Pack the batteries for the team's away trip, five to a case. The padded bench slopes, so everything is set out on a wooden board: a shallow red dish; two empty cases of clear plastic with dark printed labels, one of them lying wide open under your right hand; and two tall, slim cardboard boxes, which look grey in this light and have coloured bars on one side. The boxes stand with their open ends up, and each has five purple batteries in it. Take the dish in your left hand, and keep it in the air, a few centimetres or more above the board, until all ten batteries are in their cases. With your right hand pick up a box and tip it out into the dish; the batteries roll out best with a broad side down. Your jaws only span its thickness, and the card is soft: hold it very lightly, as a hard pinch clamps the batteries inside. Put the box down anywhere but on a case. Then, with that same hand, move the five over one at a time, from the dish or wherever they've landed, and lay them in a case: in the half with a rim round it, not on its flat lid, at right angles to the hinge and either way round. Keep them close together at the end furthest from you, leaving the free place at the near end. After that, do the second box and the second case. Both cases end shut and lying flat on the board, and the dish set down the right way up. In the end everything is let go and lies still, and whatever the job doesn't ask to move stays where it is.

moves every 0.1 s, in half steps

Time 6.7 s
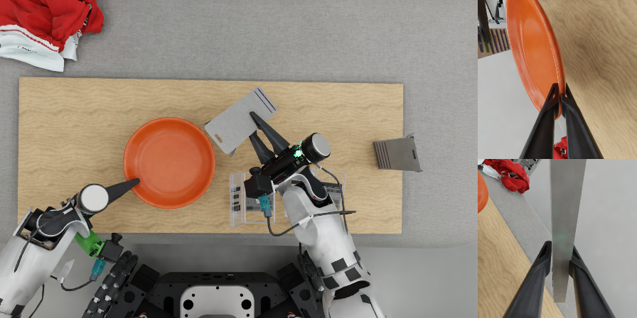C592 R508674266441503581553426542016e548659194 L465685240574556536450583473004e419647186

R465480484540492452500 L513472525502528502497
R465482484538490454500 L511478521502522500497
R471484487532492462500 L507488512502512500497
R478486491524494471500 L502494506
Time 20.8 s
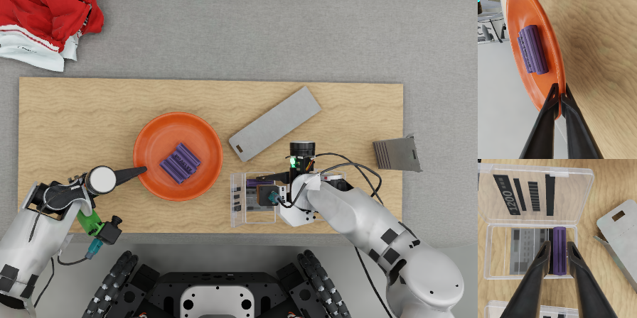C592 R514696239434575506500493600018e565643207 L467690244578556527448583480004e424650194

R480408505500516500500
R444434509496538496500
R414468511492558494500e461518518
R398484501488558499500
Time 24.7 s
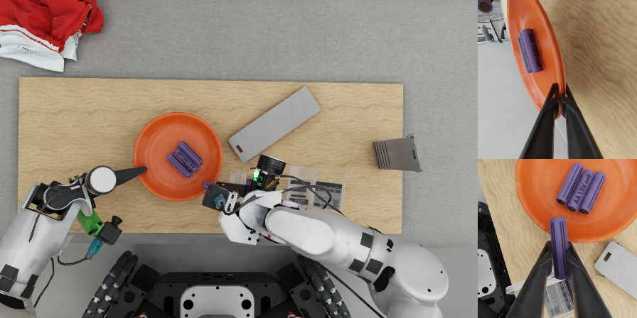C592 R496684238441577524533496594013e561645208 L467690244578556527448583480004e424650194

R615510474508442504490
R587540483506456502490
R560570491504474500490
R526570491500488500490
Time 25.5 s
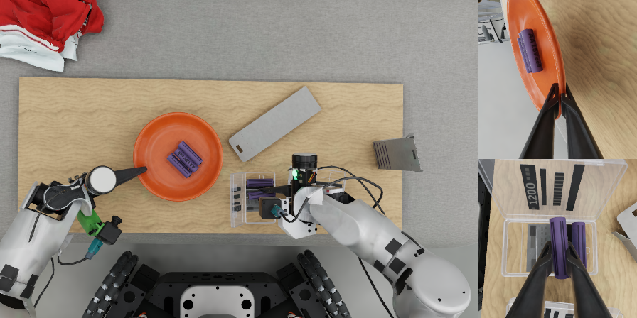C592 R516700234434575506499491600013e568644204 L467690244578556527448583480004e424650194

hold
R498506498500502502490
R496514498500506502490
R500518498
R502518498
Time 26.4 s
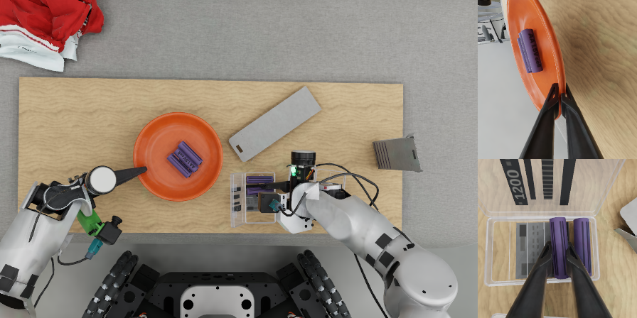C592 R515704236433574508502492600013e564645205 L467690244578556527448583480004e424650194

R500500506500498500514
R498500502500500500505
hold
hold
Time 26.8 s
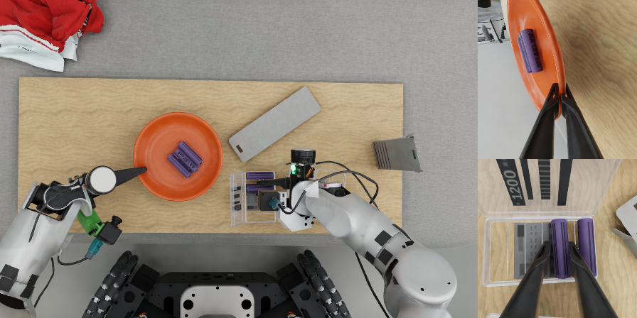C592 R515704237433574508502491600018e564644206 L467690244578556527448583480004e424650194

hold
hold
R500474500
R500448500500502500500
R494422506500510498500
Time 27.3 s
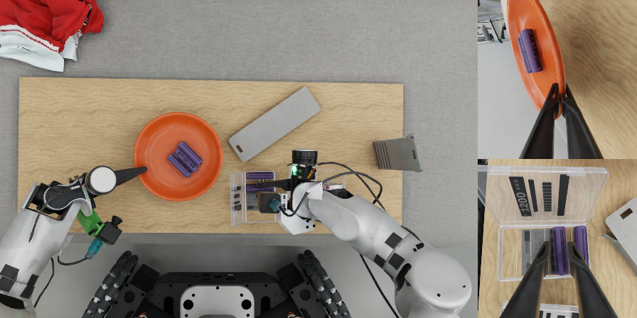C592 R514696236434574508504492600018e567642206 L467690244578556527448583480004e424650194

R484408507498516498500
R451434517496536498500
R423468524492556494500
R405482519488558497500
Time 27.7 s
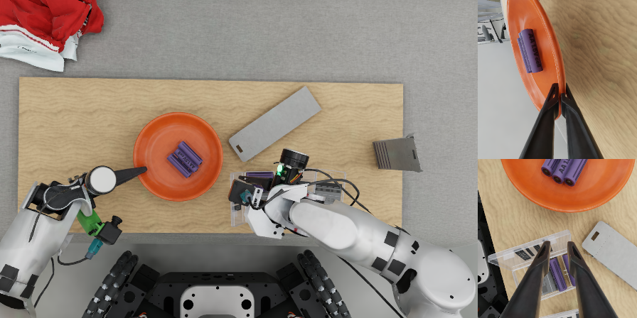C592 R503685241442578526536496593018e564641209 L467690244578556527448583480004e424650194

R403488519490558497500
R407498519490554497500
R411504517492550496500
R437514511494530498500
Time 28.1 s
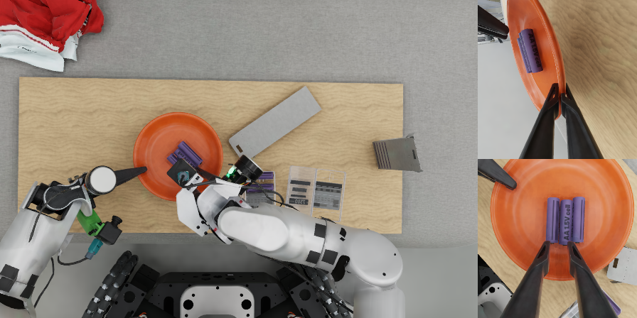C592 R485685245458582540569500573018e546647213 L467690244578556527448583480004e424650194

R460522506498510500500
R484516505
R494504498
hold
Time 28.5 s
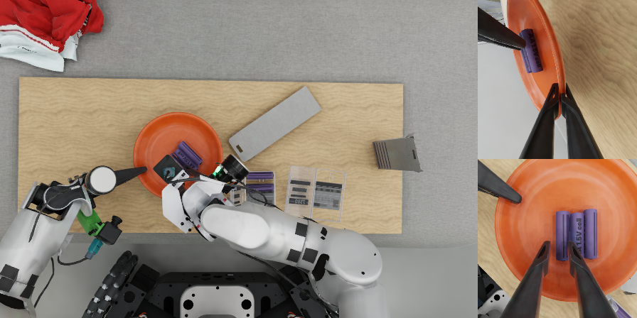C592 R482687246459582541571500570018e541648212 L467690244578556527448583480004e424650194

hold
R500510498500498500500
R498518498500496500500
R498518500
R496512500
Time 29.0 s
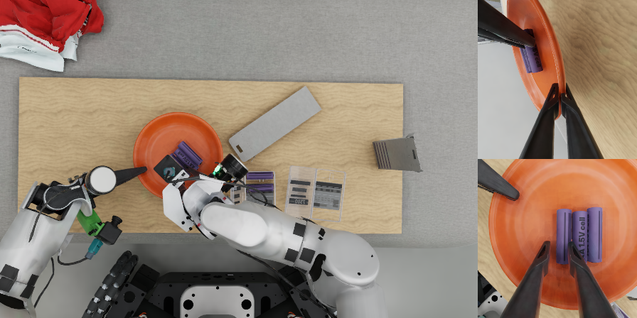C592 R481690246459582540570500571018e539649212 L467690244578556527448583480004e424650194

R485508511
R475504519
R494500498
R519502475
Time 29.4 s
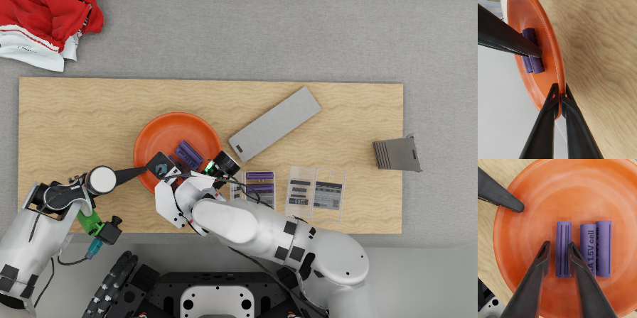C592 R479690246458581540570500572018e536648212 L467690244578556527448583480004e424650194

R511510487
R489510511
R487504511500500500489
R496498504500500500489
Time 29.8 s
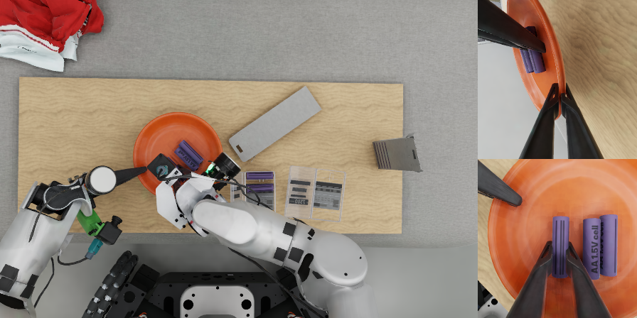C592 R479692246459582540570500572013e536649211 L467690244578556527448583480004e424650194

R500498502500500500495
R500500500500500500495
R500500500500500500495
hold
R506476498500496500490
R514452495500492502490
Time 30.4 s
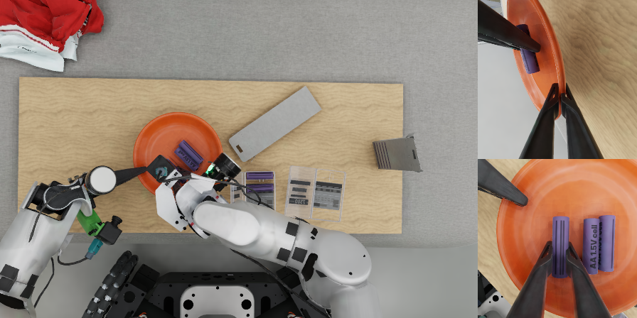C592 R479690246458582539568500573013e537648212 L467690244578556527448583480004e424650194

R551462485506472504490
R583480472508452504490
R598498465508448502490
R600504463510446503490
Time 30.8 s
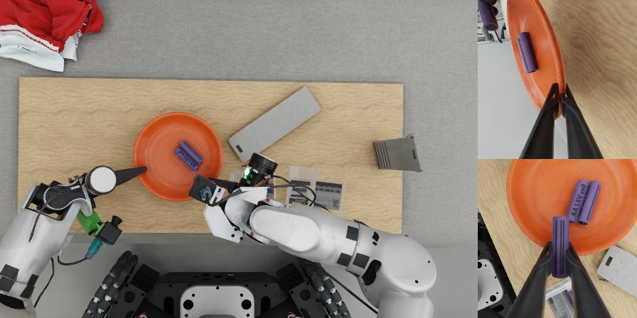C592 R493684240445578528543498590013e557644211 L467690244578556527448583480004e424650194

R606508460508442504490
R608510460508440502490
R581540472508458502490
R555570483504474500490e505516480
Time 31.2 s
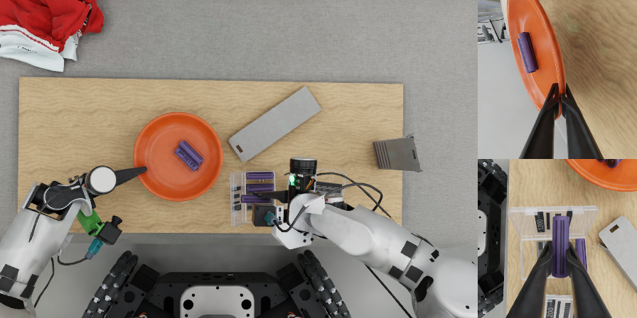C592 R514690233435575508501491600013e572638205 L467690244578556527448583480004e424650194

R527570487500488498490
R506556496
R498530498
R498510498
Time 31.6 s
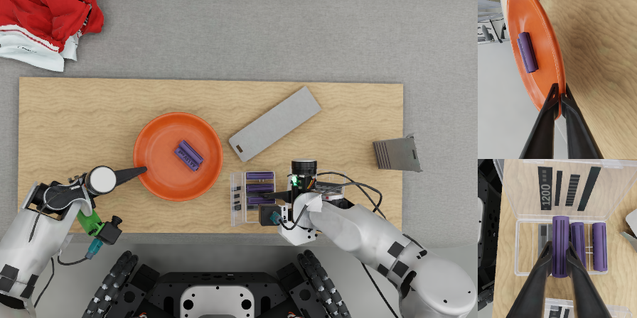C592 R516700232435576506498491600013e569643204 L467690244578556527448583480004e424650194

hold
hold
hold
R500508498500498502490
R500516496498498504490
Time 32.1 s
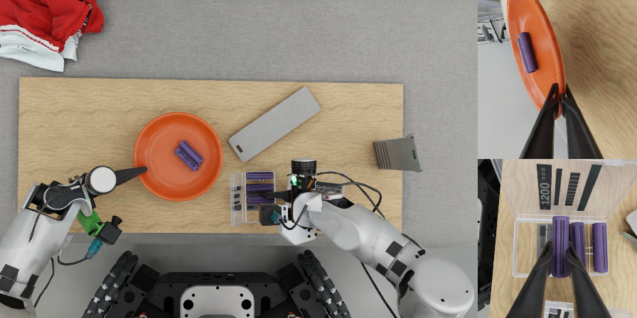C592 R516700232434575506498491600013e569643204 L467690244578556527448583480004e424650194

R502520496
R504520498
R500512504
R499506510
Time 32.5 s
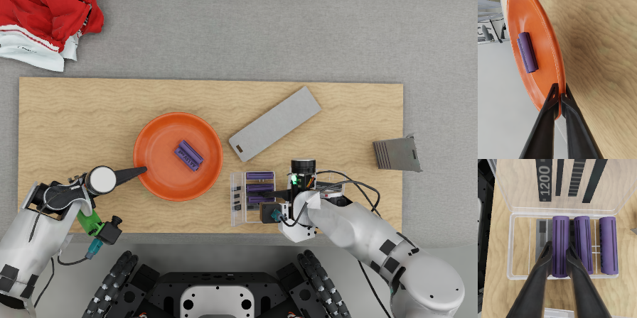C592 R516704232433574505498492600013e566644204 L467690244578556527448583480004e424650194

R499502512
R501502510e495492514
R500500504502500498514e497490514
R502500502502498498505
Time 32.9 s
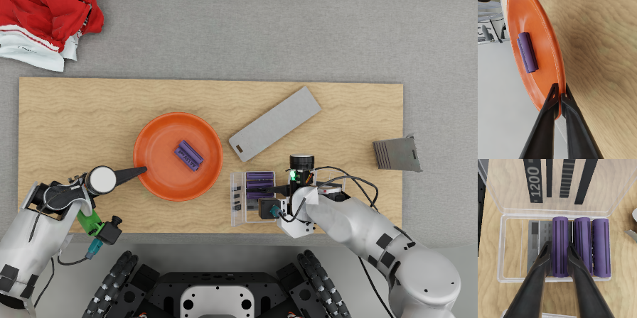C592 R516704233433574505497491600018e565644206 L467690244578556527448583480004e424650194

hold
hold
hold
hold
R500472500500502500500
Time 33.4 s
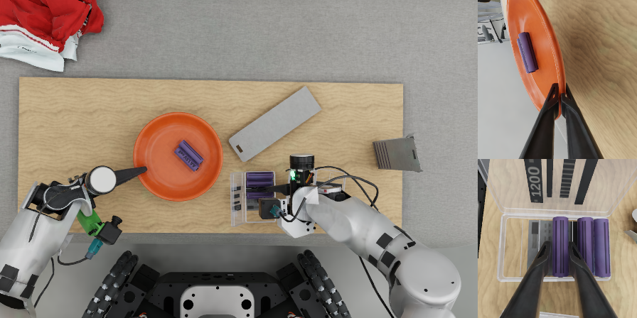C592 R516703233434575504497492600018e566643206 L467690244578556527448583480004e424650194

R500446500500504500500
R492420508500510500500
R485406513498516498500
R455434524496538496500
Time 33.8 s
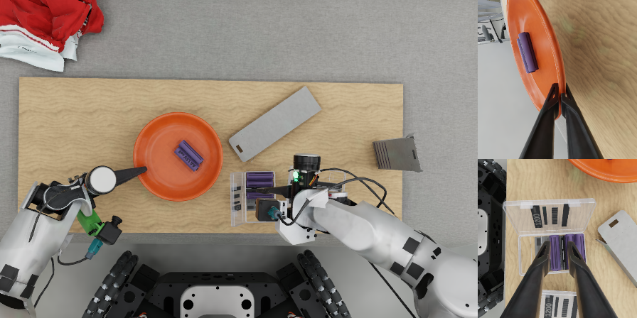C592 R513687236436576512510493599018e570637207 L467690244578556527448583480004e424650194

R430466536494558494500
R412482533490560499500
R410490535490560499500
R414500533490558497500
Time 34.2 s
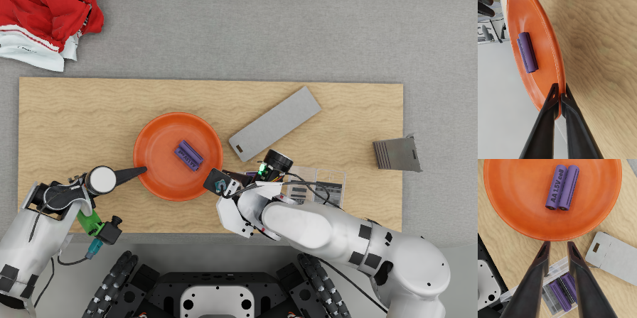C592 R498684243448579532549497587018e560642211 L467690244578556527448583480004e424650194

R417502530490554497500
R439514521494532498500
R459522512498510500500
R482516505
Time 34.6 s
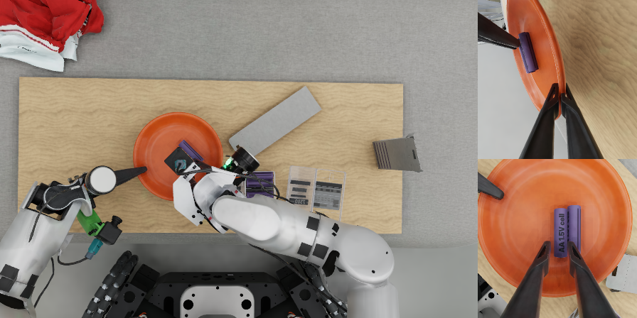C592 R485687248459582540570500571018e544646214 L467690244578556527448583480004e424650194

R494504498
hold
hold
R498508500
R496516500
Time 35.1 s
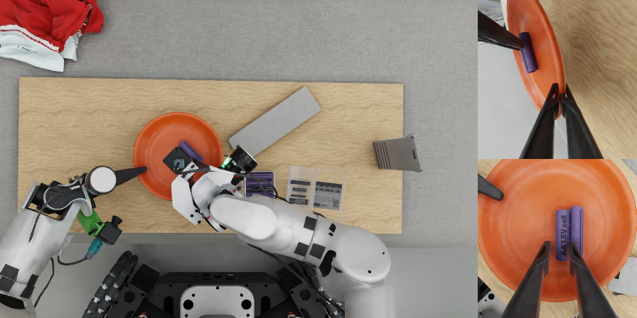C592 R485688249459582540570500571018e543646214 L467690244578556527448583480004e424650194

R496516498
R496512500
R485508511
R475506519
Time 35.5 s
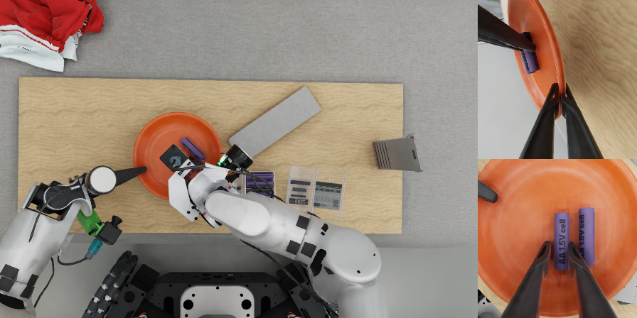C592 R483691250460582540570500571018e540647213 L467690244578556527448583480005e424650194

R492500496
R517502473
R509510487
R489510511
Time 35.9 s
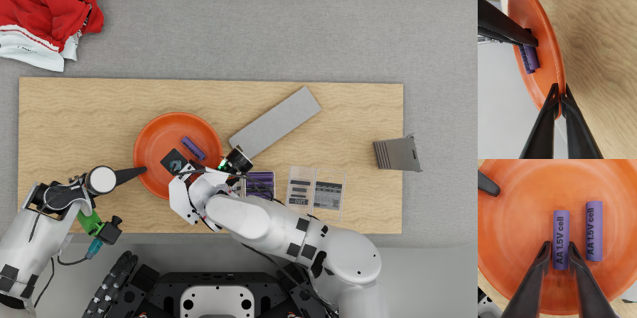C592 R483692248460582540570500571018e540648213 L467690244578556527448583480004e424650194

R484502509500498502490
R494498502500498502490
R498498500500500500495
R500498502500500500495
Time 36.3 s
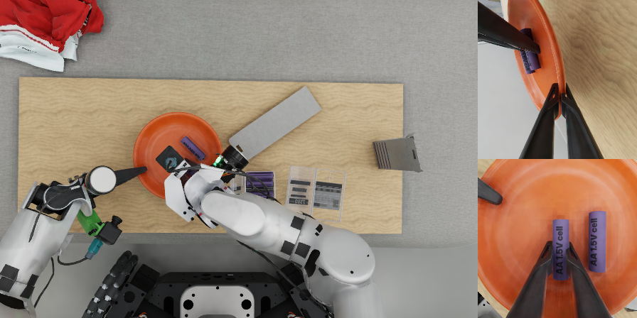C592 R482692249459582540569500572013e539647213 L467690244578556527448583480004e424650194

R500498502500500500495
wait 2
R506476496500496500490
R514452491500494502490
R547462476506474504490
R574480458508452504490
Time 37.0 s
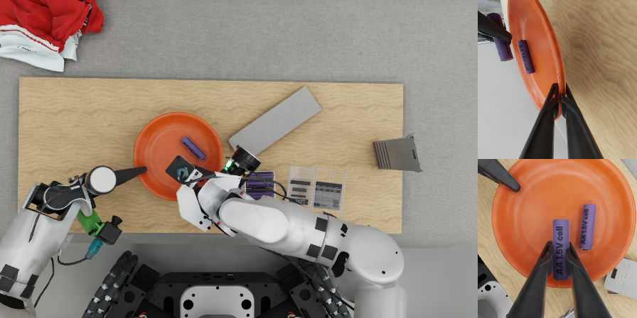C592 R488685245451580534557500582013e549645213 L467690244578556527448583480004e424650194

R591498449508446502490
R593504447510444503490
R597508445508442504490
R599508443508440502490
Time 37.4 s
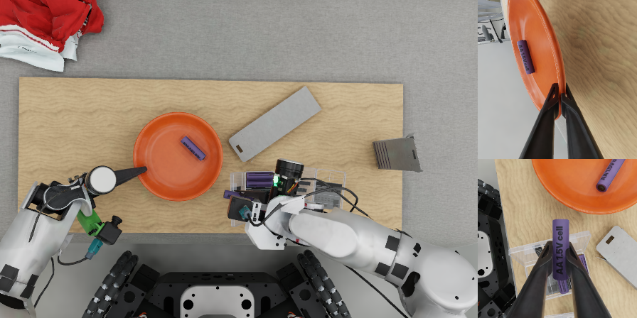C592 R504685235438576517521495598013e568639208 L467690244578556527448583480004e424650194

R574538456506458502490
R547568472504474500490e507520476
R521570483500486498490
R502558494
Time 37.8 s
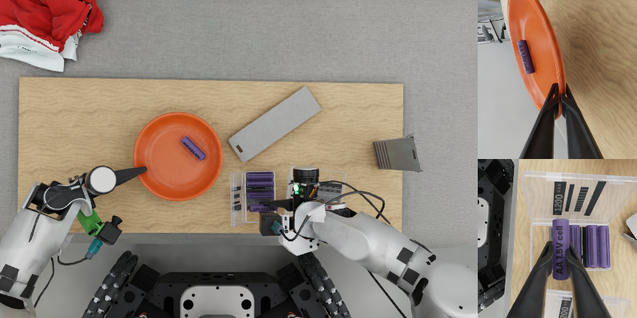C592 R516697229435576506498491600012e572640203 L467690244578556527448583480004e424650194

R498530496
R498508494
hold
hold
R498508498500502502490
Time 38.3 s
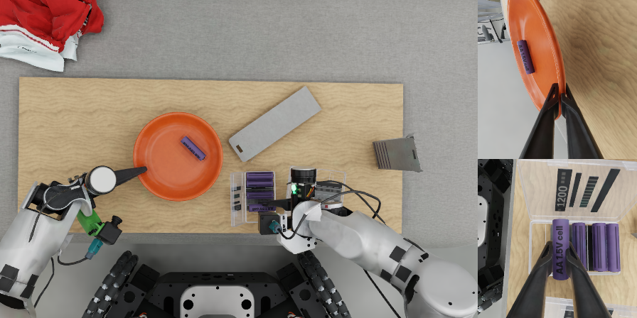C592 R516700228435576506499491600013e570642203 L467690244578556527448583480004e424650194

R496516498
R500520498
R502518498
R500512504
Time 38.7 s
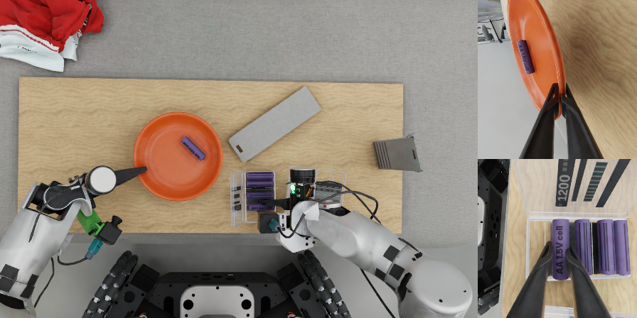C592 R516703228435575506499491600013e569644203 L467690244578556527448583480004e424650194

R497508510
R497502510
R498500508
R500500504500500500514
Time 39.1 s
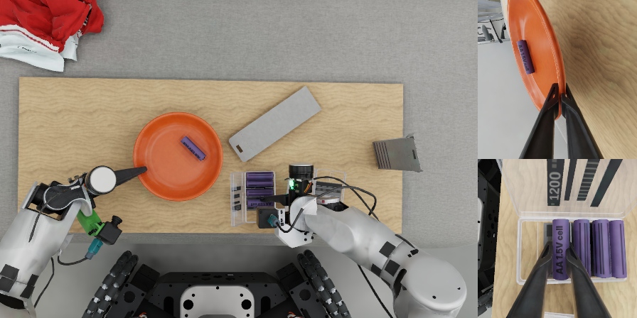C592 R515704230435576506499492600013e567644204 L467690244578556527448583480004e424650194

R500500502500502500505
hold
hold
hold
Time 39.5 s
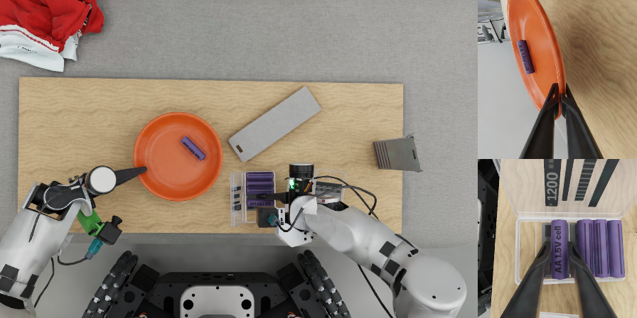C592 R515704230435575506500491600018e568644204 L467690244578556527448583480004e424650194

hold
R500474500
R500446500500502500500
R495422510500510500500
R487408515498514500500
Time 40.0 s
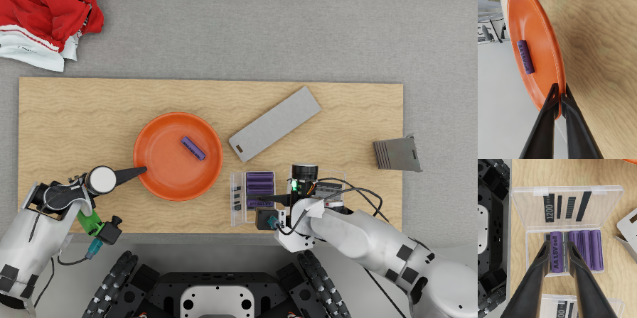C592 R514691231435576508505493600018e571640204 L467690244578556527448583480004e424650194

R462436538496536498500
R439468557494558494500
R421482558490558497500
R419488560490558499500
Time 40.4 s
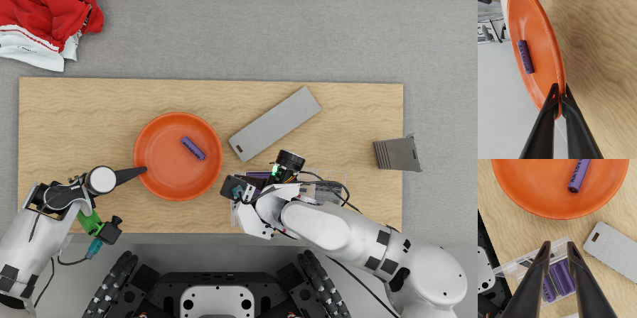C592 R501685243446579529545498589018e563642209 L467690244578556527448583480004e424650194

R425498558492556496500
R429502554492552496500
R450512539496530498500
R467522522500508500500
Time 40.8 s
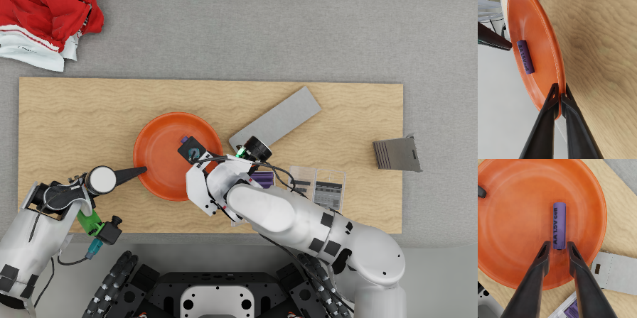C592 R489686253459582540569500572018e546645214 L467690244578556527448583480004e424650194

R487516511
R494504500
hold
hold
R496508502
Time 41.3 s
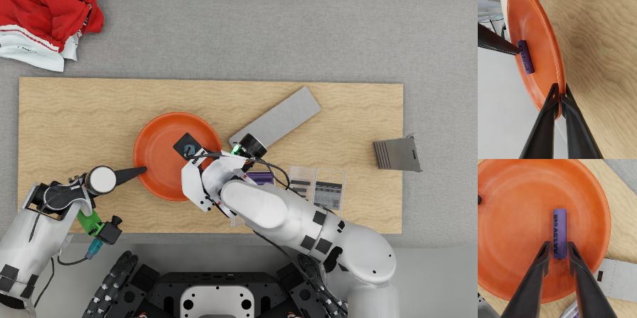C592 R488688253459582540570500572018e544646214 L467690244578556527448583480004e424650194

R492516506
R490518507
R490518507
R492514504
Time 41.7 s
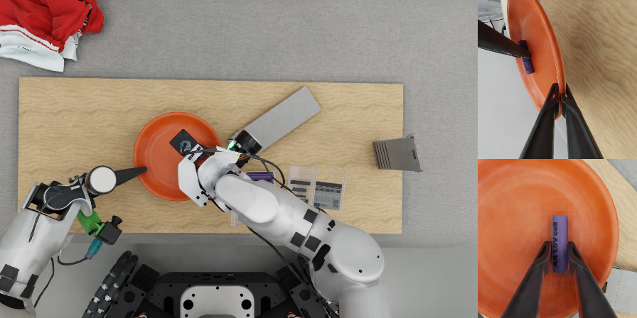C592 R486691255459582540570500572018e540646214 L467690244578556527448583480004e424650194

R494510502
R496506502500498500490
R498502500500498500490
R500500500500498500495
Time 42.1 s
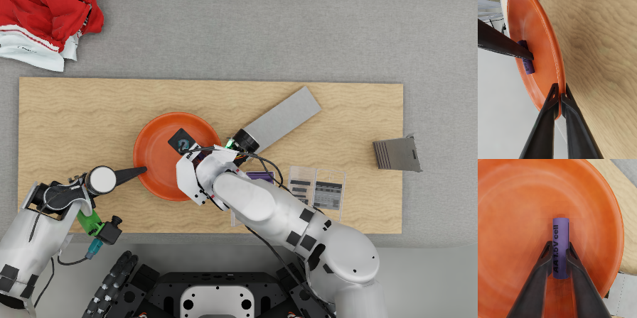C592 R486692255458582540569500572013e539647214 L467690244578556527448583480004e424650194

R500500500500500500495
R500500500500500500495
hold
R508476494500496500490
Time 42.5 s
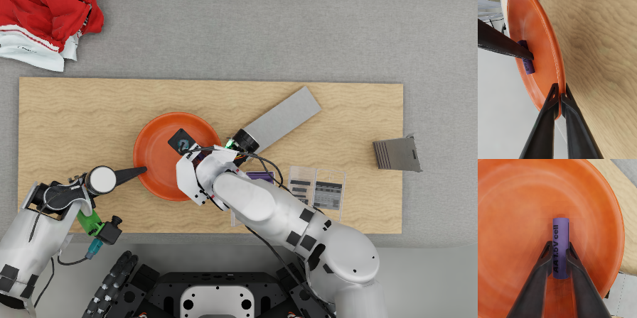C592 R486691255458582539568500573013e541646214 L467690244578556527448583480004e424650194

R513452487500492500490
R540460466506472502490
R565478441508454504490
R580498426508448502490
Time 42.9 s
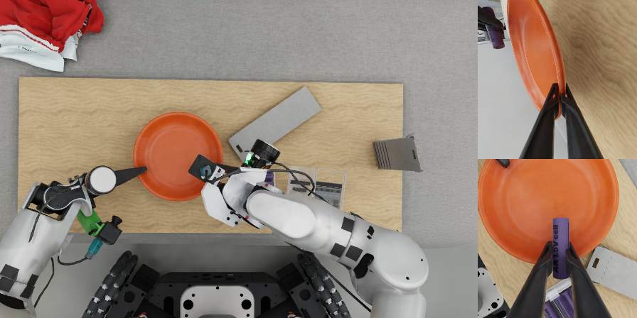C592 R493685247449580532552499585013e554644213 L467690244578556527448583480004e424650194

R582504424508444504490
R584506421508444504490
R586506419508444502490
R565538439506458502490
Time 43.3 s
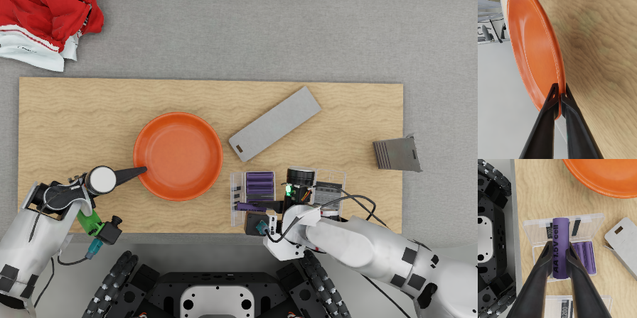C592 R510685230437576512510493599013e573638204 L467690244578556527448583480004e424650194

R544568460504472500490
R523570477500486498490
R504558494
R498530498
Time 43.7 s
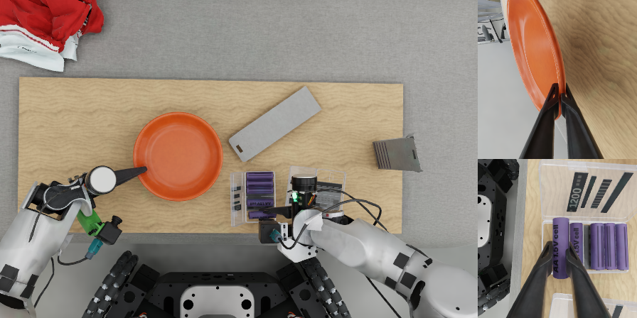C592 R516699225436576505498491600013e572641201 L467690244578556527448583480004e424650194

R498508498
hold
hold
R500508498
R498516498500502500490
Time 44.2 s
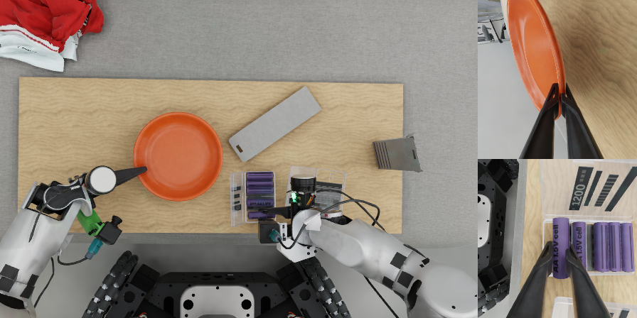C592 R516701225436576506498491600013e571642201 L467690244578556527448583480004e424650194

R500518498
R502518500
R500512506
R499506510
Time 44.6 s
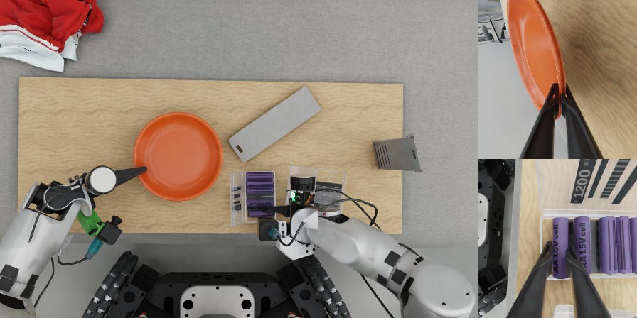C592 R516704225436576506499491600013e570644201 L467690244578556527448583480004e424650194

R497502512
R497500510
R500500506500500500514
R500498502500500500505
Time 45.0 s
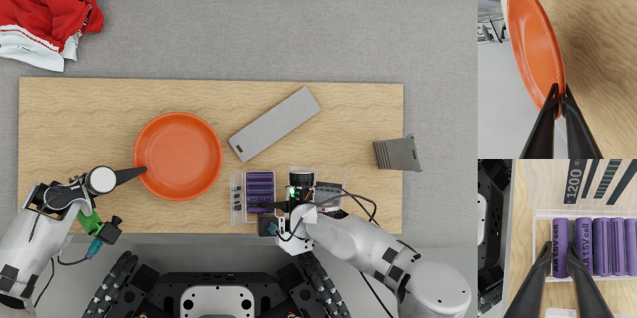C592 R516704227436576506499492600018e569644202 L467690244578556527448583480004e424650194

hold
hold
hold
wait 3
R502490500499500490500
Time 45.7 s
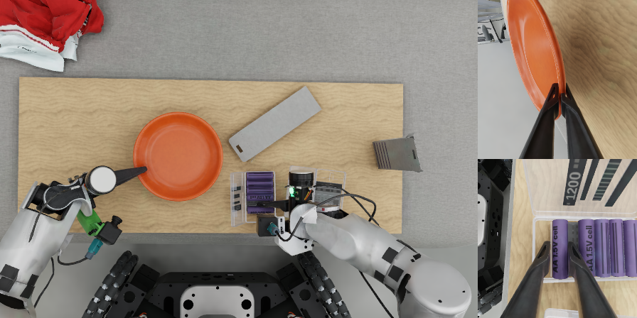C592 R516704227437577505499492600018e569644202 L467690244578556527448583480004e424650194

R504480498501498480500
R503482488501498490483
R501490478500500498483
R501504482
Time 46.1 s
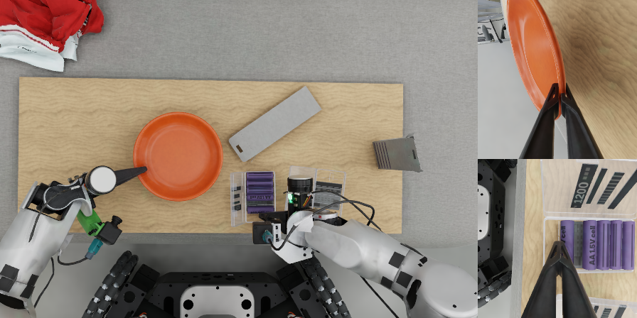C592 R516700225442581506497491600000e571642202 L467690244578556527448583480004e424650194

R501512490
R500518496
R498522496
R498514504
